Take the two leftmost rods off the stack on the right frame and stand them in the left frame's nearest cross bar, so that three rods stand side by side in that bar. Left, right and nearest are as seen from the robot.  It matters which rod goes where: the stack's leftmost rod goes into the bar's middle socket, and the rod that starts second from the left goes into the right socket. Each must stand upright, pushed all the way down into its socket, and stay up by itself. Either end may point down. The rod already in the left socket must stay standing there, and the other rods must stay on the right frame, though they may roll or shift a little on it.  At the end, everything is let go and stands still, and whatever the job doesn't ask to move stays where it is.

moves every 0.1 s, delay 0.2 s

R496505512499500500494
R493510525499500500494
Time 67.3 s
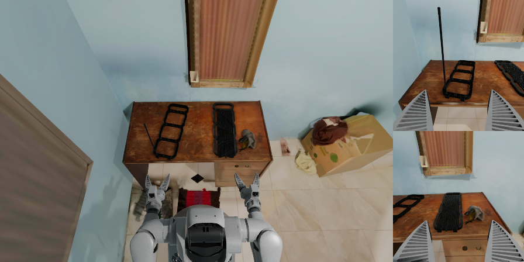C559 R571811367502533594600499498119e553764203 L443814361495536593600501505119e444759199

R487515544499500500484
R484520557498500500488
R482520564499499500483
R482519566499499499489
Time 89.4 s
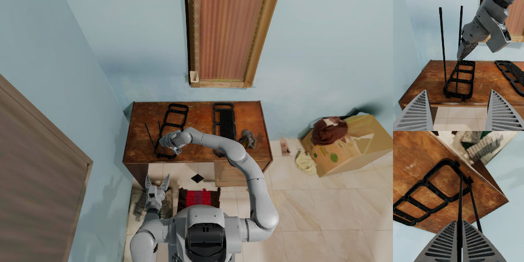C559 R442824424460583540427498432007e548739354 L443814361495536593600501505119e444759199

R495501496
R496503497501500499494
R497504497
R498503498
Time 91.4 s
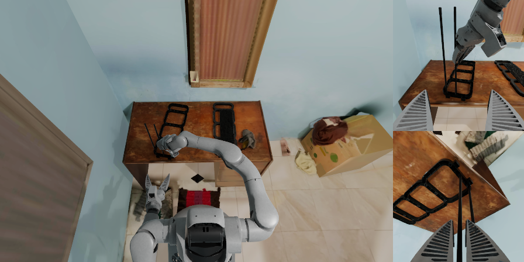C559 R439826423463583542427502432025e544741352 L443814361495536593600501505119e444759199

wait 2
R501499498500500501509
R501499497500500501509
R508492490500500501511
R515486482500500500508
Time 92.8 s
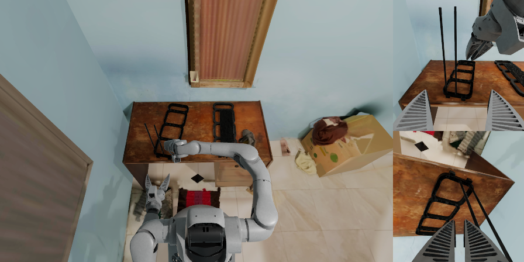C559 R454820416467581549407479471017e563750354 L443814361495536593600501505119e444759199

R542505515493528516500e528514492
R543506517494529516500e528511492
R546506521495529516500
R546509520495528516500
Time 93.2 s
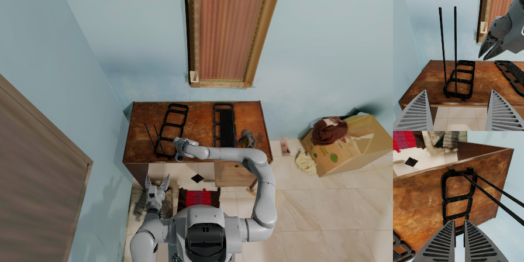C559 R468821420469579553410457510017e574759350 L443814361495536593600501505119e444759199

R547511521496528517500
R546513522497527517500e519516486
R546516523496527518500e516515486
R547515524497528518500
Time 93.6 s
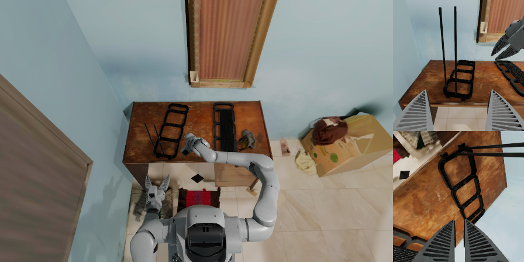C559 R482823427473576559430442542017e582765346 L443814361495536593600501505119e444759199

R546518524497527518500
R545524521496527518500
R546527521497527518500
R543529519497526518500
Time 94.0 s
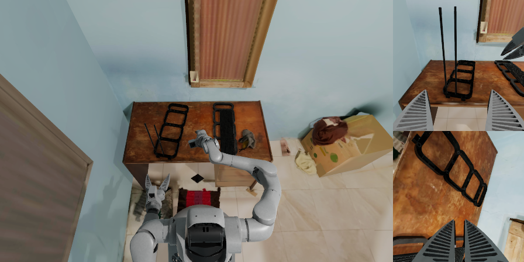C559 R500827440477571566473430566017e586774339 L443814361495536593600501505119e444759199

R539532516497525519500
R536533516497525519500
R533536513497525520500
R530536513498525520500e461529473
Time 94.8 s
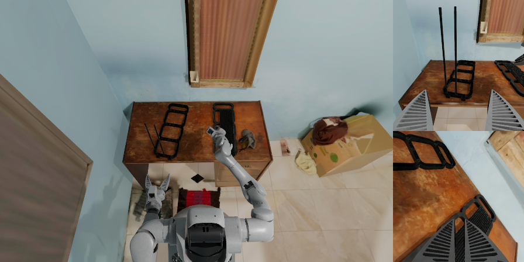C559 R530843462491563577560442555017e567795321 L443814361495536593600501505119e444759199

R508532509501521522500
R506530510502521522500
R503528509502521523500
R502525509503521524500
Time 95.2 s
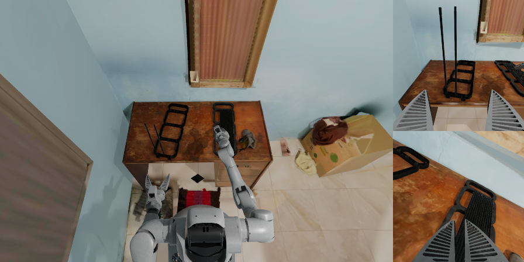C559 R539854469498560580589465529017e552796318 L443814361495536593600501505119e444759199

R499521508503516518500
R498518506502512513500
R499514507501506507500
R499511509e507496510
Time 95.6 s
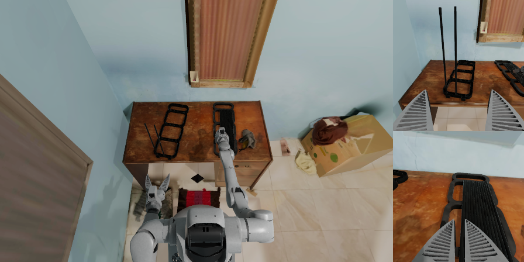C559 R543863473503558582600492502017e543792319 L443814361495536593600501505119e444759199

R500505507e508499506
R506498504
R502496503
R500497502
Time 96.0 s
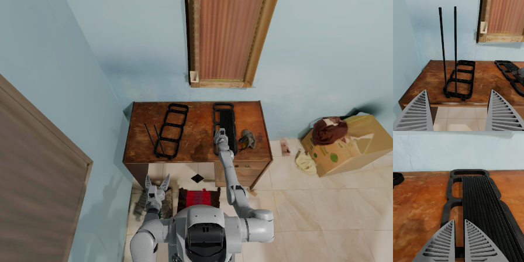C559 R542868474503558582600496499017e543791322 L443814361495536593600501505119e444759199

R500498501
R500498501
R500498501
hold
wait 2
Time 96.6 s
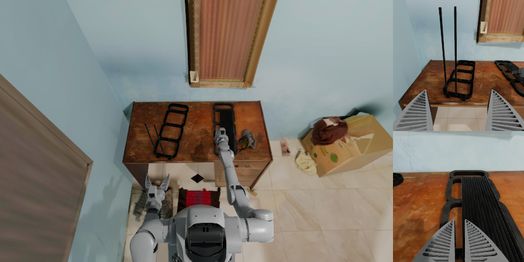C559 R543867475503557582600496499017e543791322 L443814361495536593600501505119e444759199

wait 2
R500502502501501501500
R500504503502502501500
R500506503
R499507502
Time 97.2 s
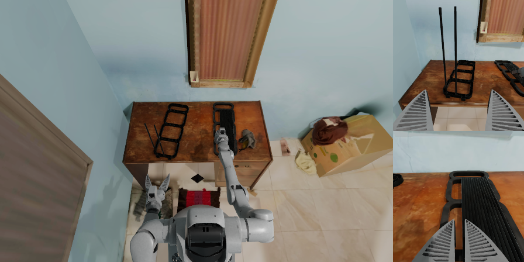C559 R543867475504557582600496498017e543790322 L443814361495536593600501505119e444759199

R500506501
R501505500
R501505499e506503500
R501506498e507504498
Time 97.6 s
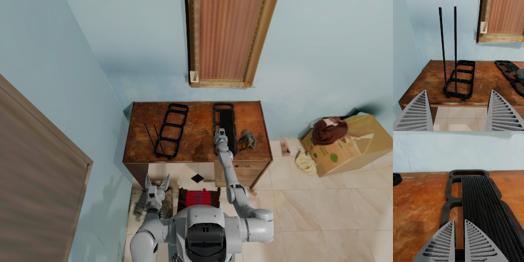C559 R542870476504556583600496497017e543790323 L443814361495536593600501505119e444759199

R504505498
R504505498
R499505496
R495505494
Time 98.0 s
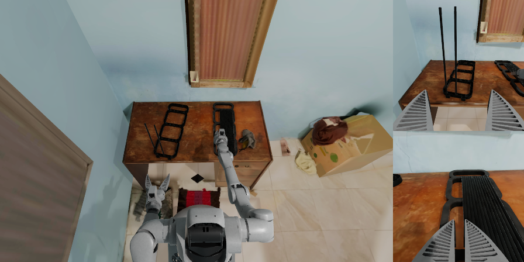C559 R542870476504555583600497497017e545790323 L443814361495536593600501505119e444759199

R492505493
R490505492
R490505492
R490505493
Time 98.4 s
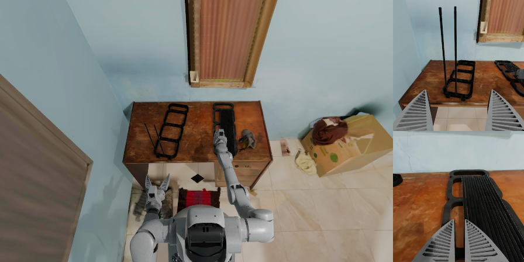C559 R541870475505555583600497497017e544791322 L443814361495536593600501505119e444759199

R494503495
R498502497e505504497
R500496499e507505497
R505490502
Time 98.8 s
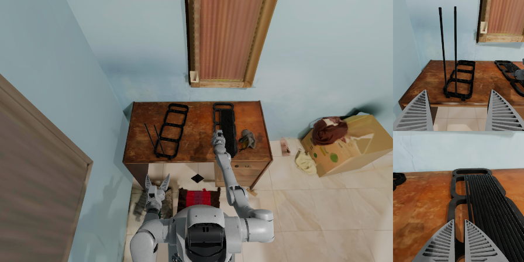C559 R537870474504556583600497497017e543791321 L443814361495536593600501505119e444759199

R509491506
R512498509
R510500507
R506499504
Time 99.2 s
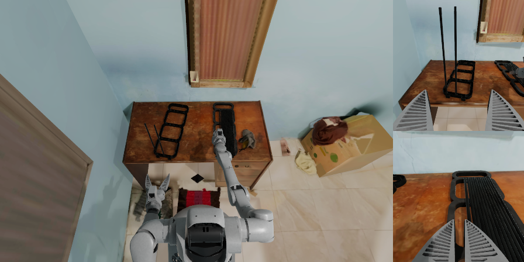C559 R539868475504556583600497497017e545792321 L443814361495536593600501505119e444759199

R502499501
hold
hold
hold
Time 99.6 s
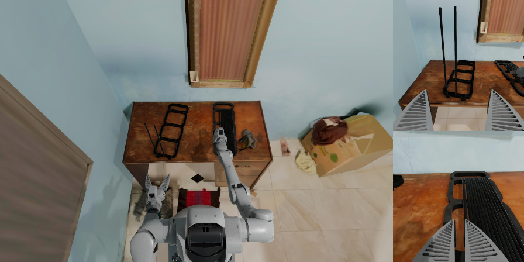C559 R541868476504556583600496497017e546791323 L443814361495536593600501505119e444759199

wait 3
R502502499
R505503499
R505505500
R503506500
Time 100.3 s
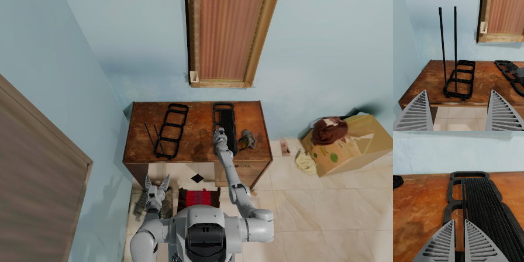C559 R541868476504556583600497497017e546791323 L443814361495536593600501505119e444759199

R501506500
R500504501
R500504499
R500506497
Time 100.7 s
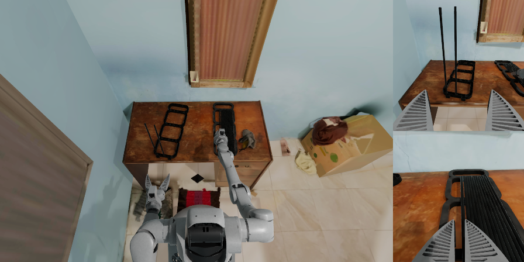C559 R542870476504556583600497497017e547791323 L443814361495536593600501505119e444759199

R499506497
R499506497
R497505495
R494505493
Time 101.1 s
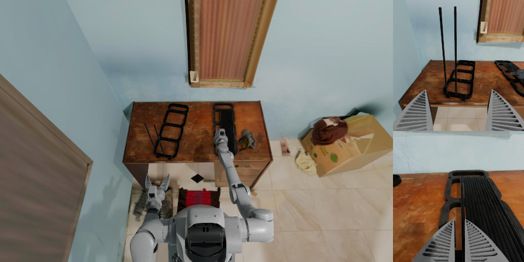C559 R543870476504555584600497497017e547791323 L443814361495536593600501505119e444759199

R492506492
R490506492
R490506492
R489506491e501505494
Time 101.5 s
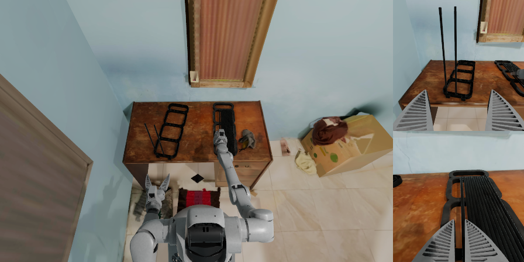C559 R541870476505555584600498496017e546792322 L443814361495536593600501505119e444759199

R492505493e503504496
R499504495
R502498498
R500492500
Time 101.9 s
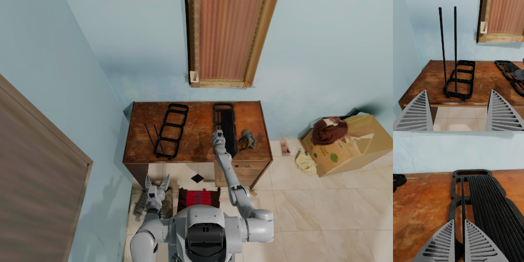C559 R538870474504555584600498497017e546793320 L443814361495536593600501505119e444759199

R505492505
R510497509
R508499507
R504497504
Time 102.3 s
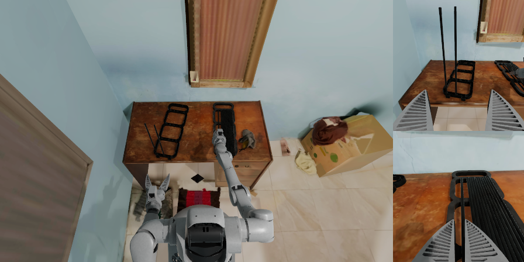C559 R539868475504556583600497497017e547793321 L443814361495536593600501505119e444759199

R500498502
R500498502
R500498502
R500498501
hold
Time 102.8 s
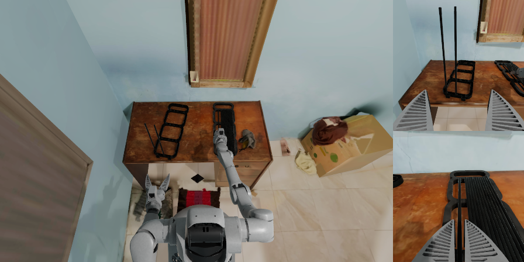C559 R541868476504556583600497497017e548792323 L443814361495536593600501505119e444759199

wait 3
R500502499
R500505499
R500507499
R499507500
R499503501
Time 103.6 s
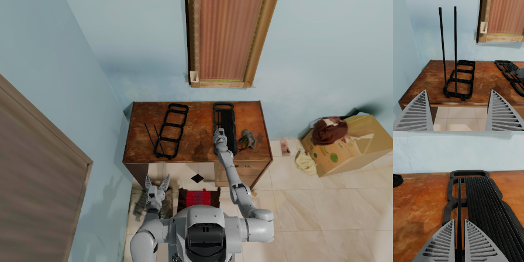C559 R541869476504556583600497497017e548792323 L443814361495536593600501505119e444759199

R498503501
R498504501
R498503501
R498502501
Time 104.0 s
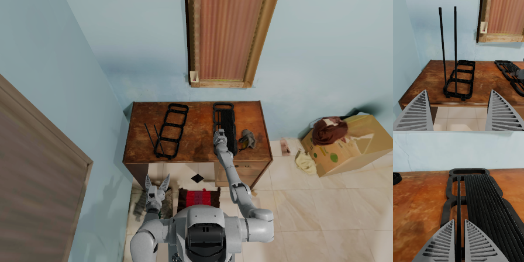C559 R541872476505556583600497497017e547791323 L443814361495536593600501505119e444759199

R498502501
R498502500500500500495
R499503500499500500495
R499502500500500500485
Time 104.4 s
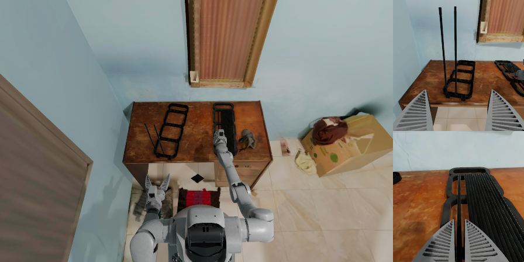C559 R541873476504556583600497497016e547790324 L443814361495536593600501505119e444759199

R499500501500500500488
R499500500500500500493
R499500500500500500493
R499500500500500500493
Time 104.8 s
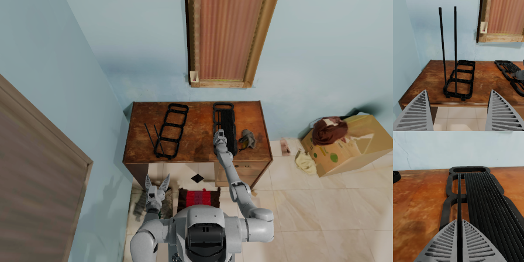C559 R541873476505556582600497497007e547790325 L443814361495536593600501505119e444759199

hold
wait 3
R500493498
R500486496
R500480491498493494493
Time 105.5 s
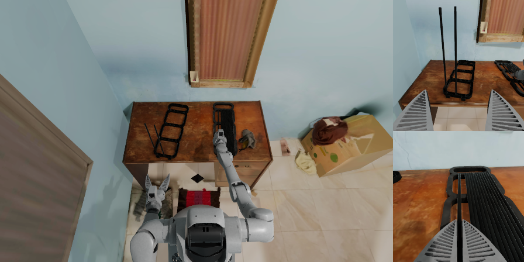C559 R541872476504556583600497497007e547790324 L443814361495536593600501505119e444759199

R500476488496486488493
R498467486495480482493
R497462485495477479493
R495460485496475479493
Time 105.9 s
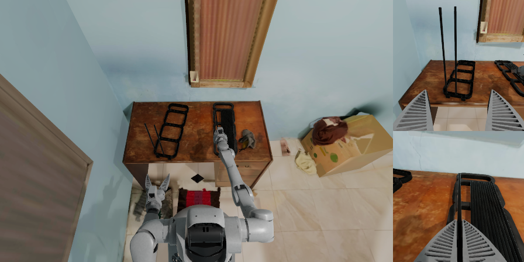C559 R538862473499558581599487511007e553794321 L443814361495536593600501505119e444759199

R495457487498475479493
R493457488499476479493
R490457489500475480493
R487457490501475481493
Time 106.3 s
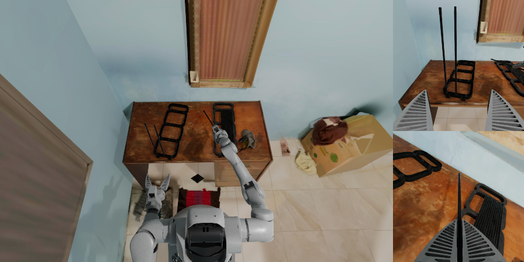C559 R531849465487564576580462546007e568794323 L443814361495536593600501505119e444759199

R488457492502475481493
R483458492503474482493
R480458494504473483493
R476461494505473484493
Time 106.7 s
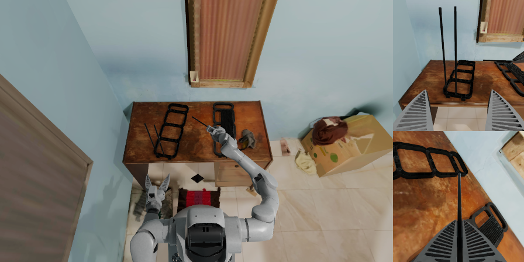C559 R522836456477570568545446571007e585784331 L443814361495536593600501505119e444759199

R474463495506473484493
R470467494506472485493
R469470494506471485493
R469475493507471486493
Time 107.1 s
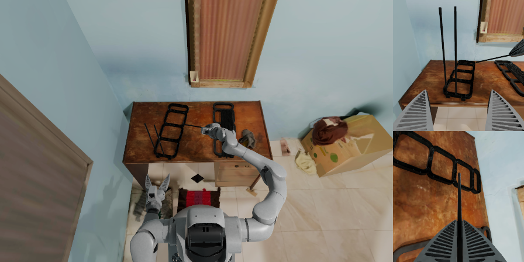C559 R511825450467573560502436577007e594770338 L443814361495536593600501505119e444759199

R469478494507471487493
R469484493507471487493
R467486493508470487493e489486512
R467490493509470488493e486489511
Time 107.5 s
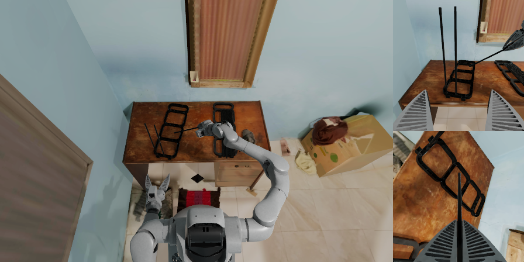C559 R499817445458575551459434563007e595760344 L443814361495536593600501505119e444759199

R467494492509470489493
R469497493509470490493
R470497494510470491493
R472500495511470491493
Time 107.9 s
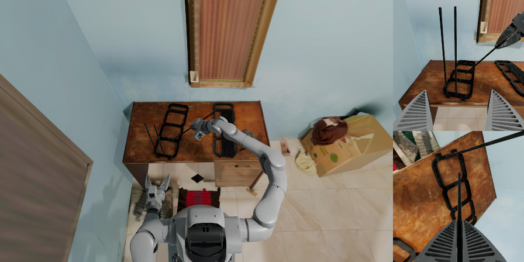C559 R487814442450576542428437530007e589754348 L443814361495536593600501505119e444759199

R473502494511470491493
R475503494511470492493
R477504494511471493493
R480507494512471494493
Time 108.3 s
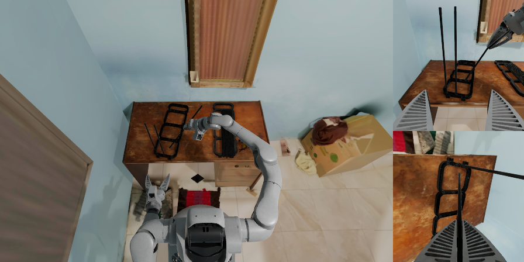C559 R478815441444577531418445487007e579748353 L443814361495536593600501505119e444759199

R482507494513471495493
R487506494510476496493
R490503496508481497493
R492504497506488498493
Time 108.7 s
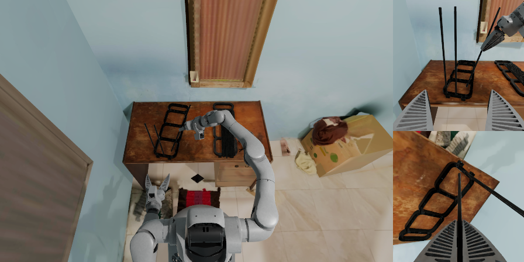C559 R471818441439576521428457445007e567742356 L443814361495536593600501505119e444759199

R493505499504494500493
R497504500502497500493
R500504499
R501504500
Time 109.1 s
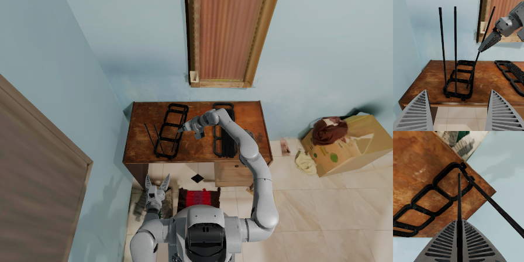C559 R468819440437576517437463432007e562741356 L443814361495536593600501505119e444759199

R502504500
R502503500
R502503501
R502503501
hold
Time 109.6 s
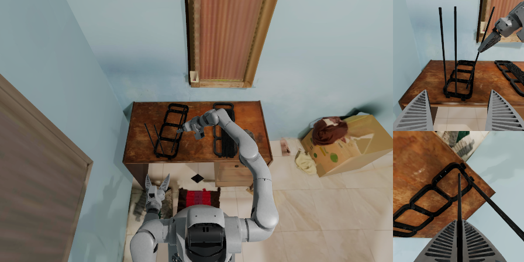C559 R468819440437576517437463431007e562741356 L443814361495536593600501505119e444759199

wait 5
R498501492
R496502484
R495503484
R497506488
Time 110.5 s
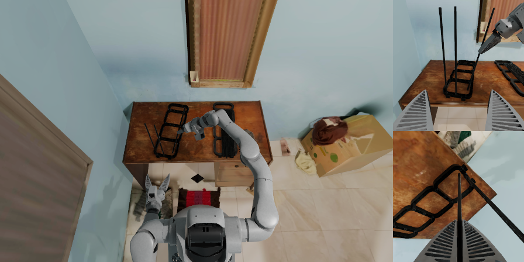C559 R468821439438577517437464431007e563741356 L443814361495536593600501505119e444759199

R498506493
R498505498
R498505500
R499506500
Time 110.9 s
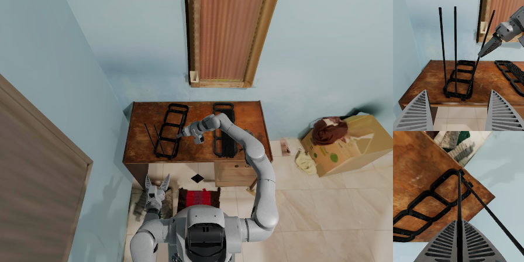C559 R467824434438576517437464431007e569743355 L443814361495536593600501505119e444759199

R499504500
R500501500
hold
hold
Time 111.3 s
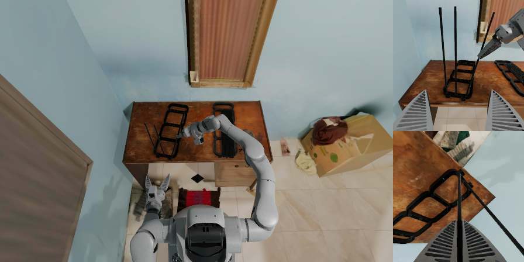C559 R467826433437576517437463431007e569744355 L443814361495536593600501505119e444759199

R500501501
R500502502
R500504501
R499504500
R500503501
R500503501
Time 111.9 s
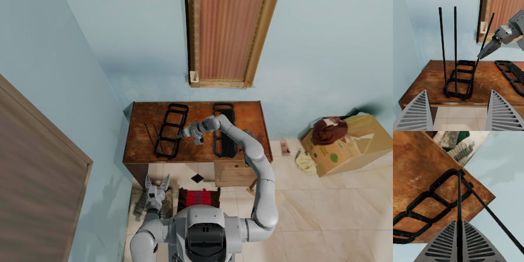C559 R467826434437576517437463431007e569745355 L443814361495536593600501505119e444759199

R501502501
R501502501
R502502502
R502502502
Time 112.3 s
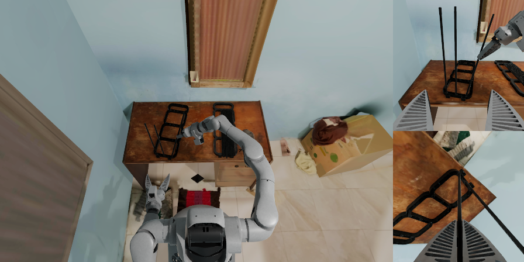C559 R467827434437576517437463431007e568745355 L443814361495536593600501505119e444759199

R501501501
hold
hold
hold
